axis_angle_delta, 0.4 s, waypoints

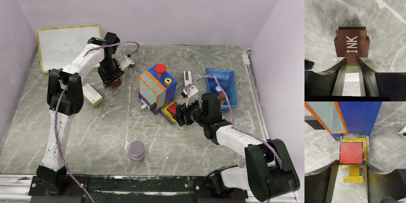R 298 -157 78, 65 59 -48, 65 -75 -4, 52. L 459 167 51, 13 -11 -99, -86 -52 -5, 24. Camera -175 -14 938, 52 -3 -86, 1 -100 4

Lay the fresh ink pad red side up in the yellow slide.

right position: 1.1 0.3 -0.5; rotation: -0.45 -0.85 -0.28 3.3; gripper: 3.9
left position: -1.1 -0.1 -2.6; rotation: -0.03 0.99 -0.14 3.7; gripper: 1.1
